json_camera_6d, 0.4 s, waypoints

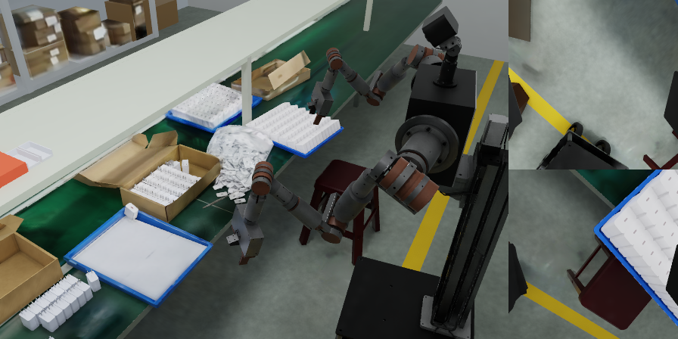R 278 -243 2178, -24 73 64, -14 -68 72, 72. L -46 264 1521, -23 76 61, -32 -65 69, 72. Base. Camera 1286, 0 -83 -56
{"right": {"position": [0.278, -0.243, 2.178], "rotation": [-0.960, -0.079, -0.268, -0.143, -0.684, 0.716], "gripper": 0.072}, "left": {"position": [-0.046, 0.264, 1.521], "rotation": [-0.917, 0.037, -0.398, -0.324, -0.651, 0.686], "gripper": 0.072}, "base": [0.000, 0.000, 0.000]}

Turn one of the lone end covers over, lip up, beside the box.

{"right": {"position": [0.289, -0.155, 2.136], "rotation": [-0.957, -0.279, 0.074, 0.239, -0.620, 0.748], "gripper": 0.072}, "left": {"position": [-0.046, 0.264, 1.521], "rotation": [-0.917, 0.038, -0.397, -0.325, -0.650, 0.687], "gripper": 0.072}, "base": [0.000, 0.000, 0.000]}
